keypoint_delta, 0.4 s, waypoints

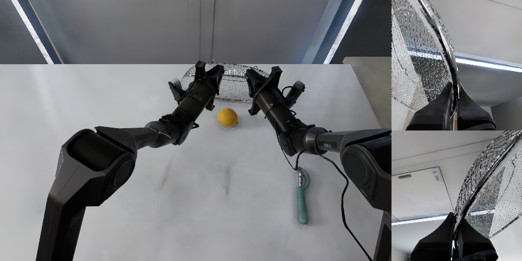R 152 522 552, -39 -6 92, -20 98 -2, 6. L 63 514 560, 53 -9 85, -19 -98 2, 6. Camera 714, 0 82 57, 100 0 0

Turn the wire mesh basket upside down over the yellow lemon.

R508510505500489498502477501 L505518502503498497502486499
